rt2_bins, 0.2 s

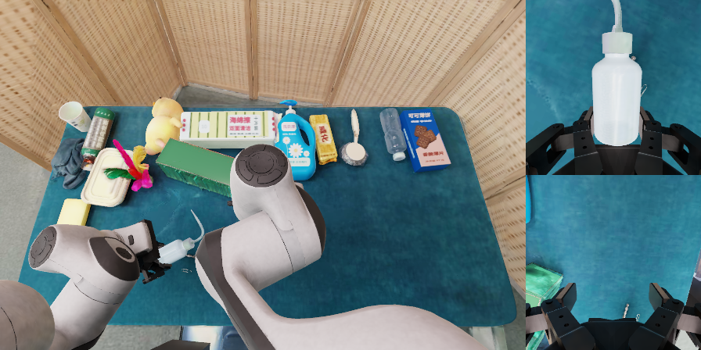R 394 35 206, -1 5 -100, -99 -14 0, 82. L 316 279 72, 9 -29 -95, -89 -46 6, 45. Camera 239 2 871, 39 3 -92, 8 -100 0

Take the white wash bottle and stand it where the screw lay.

0 126 130 128 128 126 126 10 136 104 131 117 122 117 240
